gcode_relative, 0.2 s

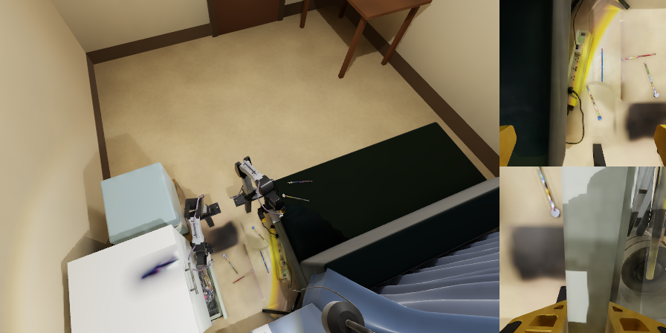R 257 -231 183, -1 3 -100, 0 -100 -3, 20. L 273 209 500, 46 2 -89, 0 -100 -2, 94. Camera 609 -64 1914, -43 17 -89, 36 93 0

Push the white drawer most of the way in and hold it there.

T1 G91 G1 X0.0 Y-3.5 Z0.0 A0.0 B0.0 C0.0 S0.0
